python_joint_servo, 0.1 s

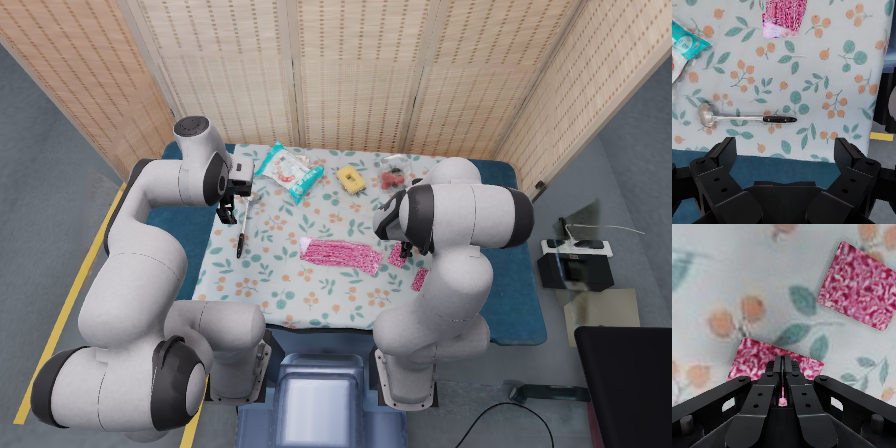R joints 0 10 -2 -157 3 154 42, 333 -261 23, -22 2 -98, -98 3 22, 1. L joints -1 -42 1 -154 -1 114 45, 330 249 315, 2 -2 -100, -100 -1 -2, 85. Camera -179 -42 1205, 46 1 -89, 3 -100 0
right.servo_j([0.004, 0.178, -0.043, -2.742, 0.055, 2.696, 0.739])
right.gripper.move(0.001)
left.servo_j([-0.009, -0.730, 0.009, -2.692, -0.018, 1.982, 0.784])
left.gripper.move(0.085)

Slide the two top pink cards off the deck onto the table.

right.servo_j([-0.029, 0.271, -0.093, -2.640, -0.009, 2.653, 0.692])
right.gripper.move(0.000)
